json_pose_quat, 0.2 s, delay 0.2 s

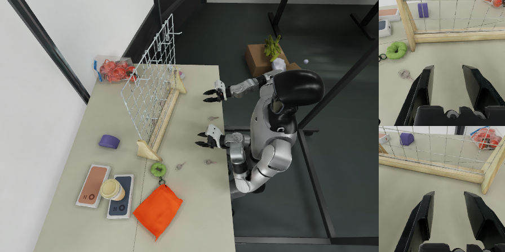R 263 -223 125, 95 8 -30, 10 -99 4, 36. L 279 20 124, 89 -19 -41, -21 -98 -1, 37. Camera 276 420 885, 6 -52 -85, -99 -11 0
{"right": {"position": [0.263, -0.223, 0.125], "rotation": [0.014, -0.804, -0.052, -0.592], "gripper": 0.036}, "left": {"position": [0.279, 0.020, 0.124], "rotation": [0.054, 0.834, -0.093, 0.542], "gripper": 0.037}}

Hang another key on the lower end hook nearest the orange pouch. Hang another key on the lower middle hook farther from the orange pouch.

{"right": {"position": [0.201, -0.191, 0.055], "rotation": [0.062, -0.908, -0.099, -0.402], "gripper": 0.037}, "left": {"position": [0.201, 0.078, 0.054], "rotation": [0.052, 0.929, -0.116, 0.348]}}
